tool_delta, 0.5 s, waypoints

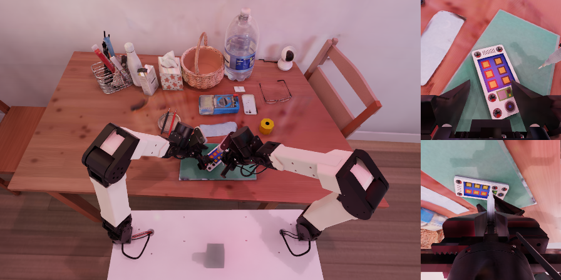R 64 818 413, -48 80 35, -56 2 -83, 11. L 11 890 465, 67 71 23, 41 -10 -91, 61. Camera 923, 2 86 51, 100 -2 0

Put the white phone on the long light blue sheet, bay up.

R522501475472497467489 L517515505527493483525
